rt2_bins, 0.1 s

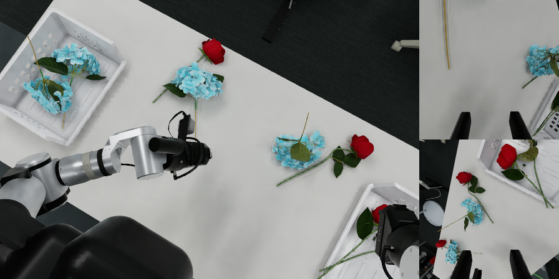R 405 -415 390, 28 10 -96, -86 -42 -29, 46. L 361 36 143, 33 -40 -86, 49 -70 52, 46. Camera 231 -73 1244, 17 10 -98, 51 -86 0

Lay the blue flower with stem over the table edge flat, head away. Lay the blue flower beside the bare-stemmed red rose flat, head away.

0 128 128 128 128 128 128 127 131 131 112 145 130 130 128
